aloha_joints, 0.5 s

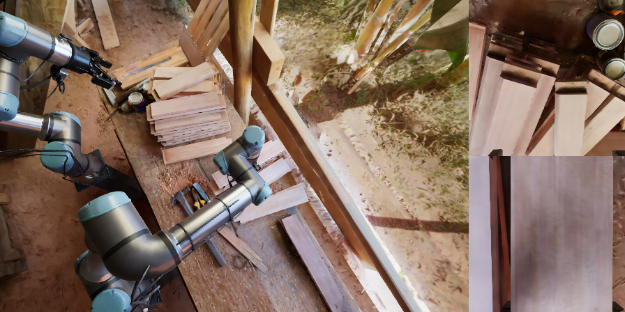R joints 99 -54 77 -113 -90 7, 681 -72 77, -1 0 -100, -3 100 0, 72. L joints 73 -126 113 -103 -82 -16, 375 367 402, 46 1 -89, 0 100 0, 88. Camera 481 -303 1100, 15 27 -95, 87 -50 0
[1.268, -2.198, 1.970, -1.803, -1.426, -0.273, 1.00, 1.720, -0.934, 1.347, -1.975, -1.572, 0.122, 0.82]

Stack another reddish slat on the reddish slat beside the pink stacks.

[1.268, -2.198, 1.970, -1.803, -1.426, -0.273, 1.00, 1.838, -1.144, 1.616, -2.110, -1.441, 0.440, 0.36]
